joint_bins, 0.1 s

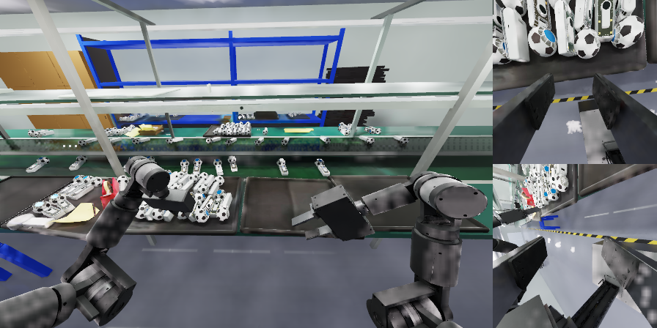R joints 146 -97 82 103 56 -119 -115, 461 -169 226, 17 74 -65, -7 -65 -75, 65. L joints -135 -98 121 -92 -9 115 -27, 606 265 144, 34 -6 -94, -17 -99 0, 42. Torso joints 502. Base. Camera 138 -2 637, 87 0 -49, -1 -100 -2

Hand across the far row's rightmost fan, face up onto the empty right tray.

128 128 128 128 128 128 128 191 128 128 128 128 128 128 128 124 128 132 127 128
